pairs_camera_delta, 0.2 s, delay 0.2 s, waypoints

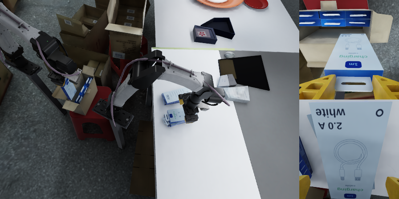R 175 58 878, -17 47 87, 18 88 -44, 86. L -439 -101 906, -13 45 88, -25 85 -47, 40. Camera 865, 7 -48 -87

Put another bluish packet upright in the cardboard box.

R: position x=-3 y=+13 z=+24 rotation rx=+0.2 ry=+0.8 rz=-1.7 grip=+1 | L: position x=-1 y=+10 z=+17 rotation rx=-0.2 ry=+0.3 rz=-0.2 grip=-5
